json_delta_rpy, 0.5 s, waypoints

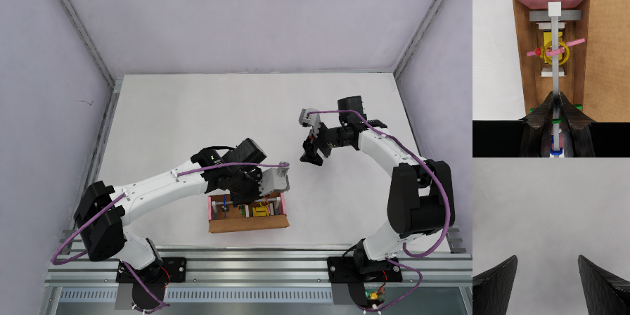R 344 -161 100, 26 74 -62, 94 -34 0, 65. L 165 13 126, 3 -49 -87, -100 -7 0, 6. Camera -167 21 946, 50 4 -87, 0 -100 -4

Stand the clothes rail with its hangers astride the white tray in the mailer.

{"right": {"position": {"x": 0.0, "y": 0.1, "z": -0.1}, "rotation": {"roll": 0.1, "pitch": 0.0, "yaw": 0.0}, "grip": 0.77}, "left": {"position": {"x": 2.4, "y": -2.2, "z": -16.8}, "rotation": {"roll": -0.2, "pitch": -0.1, "yaw": 0.5}, "grip": 0.00}}
